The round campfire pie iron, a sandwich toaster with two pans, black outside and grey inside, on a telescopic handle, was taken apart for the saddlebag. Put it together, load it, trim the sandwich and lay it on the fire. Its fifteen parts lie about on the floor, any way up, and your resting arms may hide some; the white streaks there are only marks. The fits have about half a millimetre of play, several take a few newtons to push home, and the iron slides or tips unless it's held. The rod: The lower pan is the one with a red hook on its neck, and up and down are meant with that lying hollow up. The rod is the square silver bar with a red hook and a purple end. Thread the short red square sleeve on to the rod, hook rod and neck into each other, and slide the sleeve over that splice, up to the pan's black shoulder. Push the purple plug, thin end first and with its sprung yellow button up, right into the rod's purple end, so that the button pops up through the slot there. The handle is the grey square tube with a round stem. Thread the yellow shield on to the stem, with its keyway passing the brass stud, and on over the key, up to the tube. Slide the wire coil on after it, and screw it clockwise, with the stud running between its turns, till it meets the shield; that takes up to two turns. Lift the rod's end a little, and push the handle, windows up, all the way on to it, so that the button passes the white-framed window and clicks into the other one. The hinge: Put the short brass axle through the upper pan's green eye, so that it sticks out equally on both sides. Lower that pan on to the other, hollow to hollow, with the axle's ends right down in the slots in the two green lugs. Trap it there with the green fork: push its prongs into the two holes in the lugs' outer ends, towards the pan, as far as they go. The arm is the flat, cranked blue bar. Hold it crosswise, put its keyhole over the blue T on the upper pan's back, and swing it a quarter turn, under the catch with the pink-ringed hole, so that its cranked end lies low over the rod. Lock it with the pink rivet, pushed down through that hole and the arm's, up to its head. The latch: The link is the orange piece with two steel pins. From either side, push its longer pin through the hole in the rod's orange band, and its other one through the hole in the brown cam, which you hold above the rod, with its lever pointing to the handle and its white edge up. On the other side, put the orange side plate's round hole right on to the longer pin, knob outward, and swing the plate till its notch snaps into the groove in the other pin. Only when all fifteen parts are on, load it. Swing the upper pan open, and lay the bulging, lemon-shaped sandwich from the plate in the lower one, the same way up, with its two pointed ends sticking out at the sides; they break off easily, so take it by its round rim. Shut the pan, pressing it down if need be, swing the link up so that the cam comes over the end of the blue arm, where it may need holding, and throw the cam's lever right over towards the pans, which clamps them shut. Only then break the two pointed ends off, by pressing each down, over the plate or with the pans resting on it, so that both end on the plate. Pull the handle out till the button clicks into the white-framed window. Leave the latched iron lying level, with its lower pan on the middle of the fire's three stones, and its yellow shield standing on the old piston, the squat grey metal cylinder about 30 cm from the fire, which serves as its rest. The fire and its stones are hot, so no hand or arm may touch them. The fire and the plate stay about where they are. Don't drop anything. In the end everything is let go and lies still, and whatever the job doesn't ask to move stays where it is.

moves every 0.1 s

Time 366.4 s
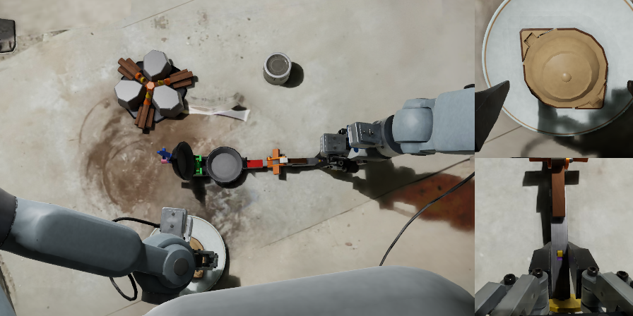C578 R547798312452588497494500600015e613647299 L478791259501600507600500494101e409658271

L499511500
L499510500
L499509500
L499508501
